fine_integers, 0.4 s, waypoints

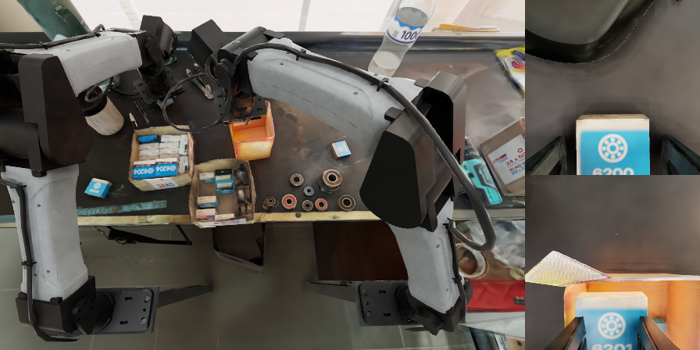R 414 35 99, 40 7 -91, 18 -98 1, 34. L 542 271 16, 33 25 -91, 59 -81 -1, 63. Camera 52 -2 548, 41 -3 -91, -2 -100 2
41380,3520,9912,-30322,-2794,-6405,3444,54208,27054,1642,-27976,-9051,-6007,6320

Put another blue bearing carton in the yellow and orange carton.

41307,3730,10788,-30164,-2702,-6647,3098,54289,27041,1688,-27979,-9061,-6055,6230
